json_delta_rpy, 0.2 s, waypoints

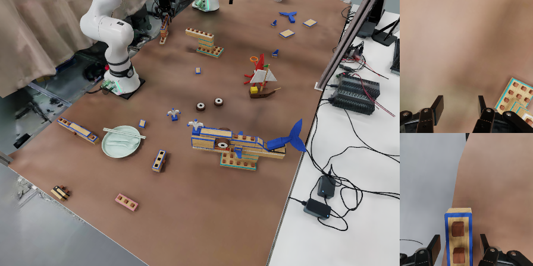R -143 107 62, 0 -1 -100, 92 38 0, 59. L 294 219 247, -1 1 -100, 45 -89 -1, 52. Camera 838 -1160 901, -28 50 -82, 88 48 -1

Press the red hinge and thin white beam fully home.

{"right": {"position": {"x": 0.5, "y": -0.8, "z": 3.8}, "rotation": {"roll": 0.1, "pitch": 0.1, "yaw": 0.0}}, "left": {"position": {"x": 0.0, "y": -0.1, "z": 0.0}, "grip": 0.60}}
